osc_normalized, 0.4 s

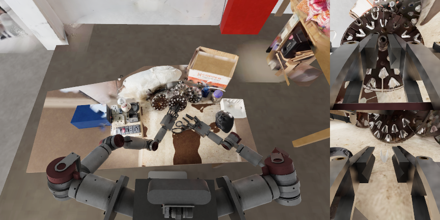R 476 -124 21, 68 67 -30, 71 -70 4, 25. L 541 -60 77, 88 -46 -15, -42 -56 -72, 13. Camera -2 38 1191, 42 0 -91, 0 -100 1

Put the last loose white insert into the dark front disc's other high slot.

[0.021, 0.011, -0.005, -0.004, -0.003, -0.003, 0.37, 0.000, 0.000, 0.000, 0.000, 0.000, 0.000, 0.81]
